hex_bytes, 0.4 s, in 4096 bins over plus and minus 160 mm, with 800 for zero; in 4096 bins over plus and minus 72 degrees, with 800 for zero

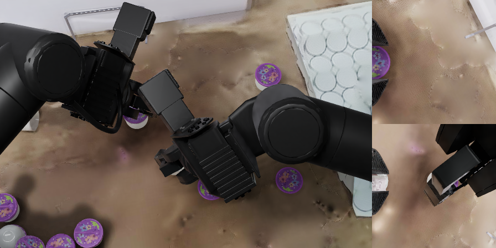R -19 771 276, -27 90 35, 79 0 61, 24. L -87 773 361, 12 94 32, 93 0 -36, 46. Camera 828, 0 92 39, 100 0 0

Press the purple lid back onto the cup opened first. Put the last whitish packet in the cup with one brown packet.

7A679B7FD80F8017DBD707E37FF84C800800800A0C
